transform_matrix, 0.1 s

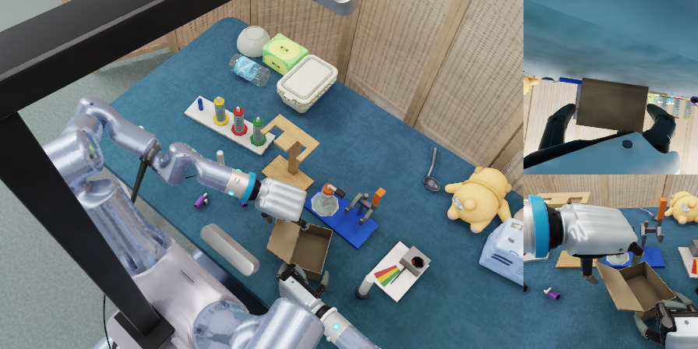R 267 -107 37, 87 35 -34, -42 90 -14, 92, tips 5 47 132, 6 155 139, -7 87 84, -25 86 81, -44 91 80. L 299 -14 121, 6 -13 -99, 41 -90 14, 74, tips -1 49 138, -1 141 146, 11 83 87, 29 84 82, 48 90 80. Camera -112 -302 1196, 38 34 -86, 67 -74 0
right matrix: -0.258 -0.418 0.871 0.267 -0.265 0.897 0.353 -0.107 -0.929 -0.140 -0.342 0.037; gripper: 0.092; thumb: 0.005 0.047 0.132; index: 0.006 0.155 0.139; middle: -0.007 0.087 0.084; ring: -0.025 0.086 0.081; little: -0.044 0.091 0.080
left matrix: 0.909 0.412 0.057 0.299 0.416 -0.900 -0.128 -0.014 -0.001 0.140 -0.990 0.121; gripper: 0.074; thumb: -0.001 0.049 0.138; index: -0.001 0.141 0.146; middle: 0.011 0.083 0.087; ring: 0.029 0.084 0.082; little: 0.048 0.090 0.080

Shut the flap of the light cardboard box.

right matrix: -0.260 -0.411 0.874 0.267 -0.262 0.901 0.345 -0.107 -0.929 -0.140 -0.342 0.037; gripper: 0.074; thumb: 0.004 0.050 0.133; index: 0.005 0.152 0.140
left gripper: 0.082
